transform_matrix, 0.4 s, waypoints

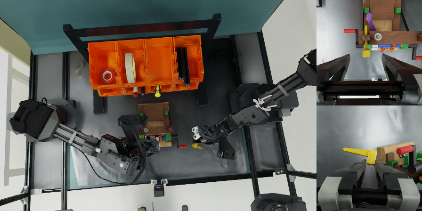R -159 -174 125, -28 56 -78, 15 83 54, 13. L -141 60 268, 37 -2 -93, -1 -100 2, 55. Camera -198 -10 1043, 22 -1 -98, -8 -100 0
right matrix: -0.948 0.145 -0.284 -0.159 -0.040 0.829 0.558 -0.174 0.316 0.541 -0.780 0.125; gripper: 0.013
left matrix: 0.927 -0.009 0.375 -0.141 0.000 -1.000 -0.023 0.060 0.375 0.021 -0.927 0.268; gripper: 0.055

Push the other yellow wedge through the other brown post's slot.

right matrix: -0.876 -0.420 -0.239 -0.175 -0.476 0.671 0.569 -0.188 -0.079 0.612 -0.787 0.171; gripper: 0.000
left matrix: 0.927 -0.008 0.374 -0.141 0.001 -1.000 -0.022 0.060 0.374 0.021 -0.927 0.268; gripper: 0.056
